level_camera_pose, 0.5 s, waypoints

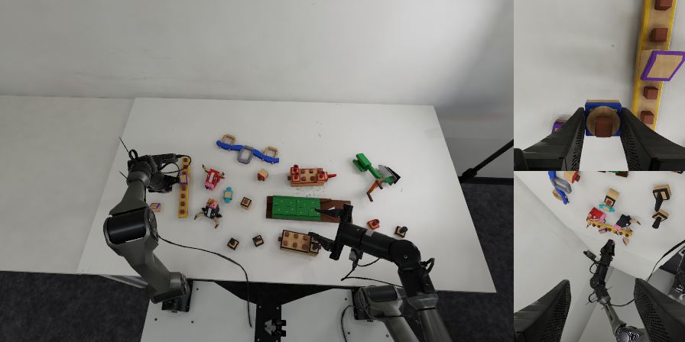R 158 737 244, -76 44 48, -26 47 -84, 60. L -346 932 441, -1 99 14, 99 0 11, 30. Camera 996, -1 88 48, 100 1 0
R539684311424544548474547416060 L413733360499599514599500511030

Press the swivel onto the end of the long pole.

R539684311424544548473547416060 L427729344499599514600500508000
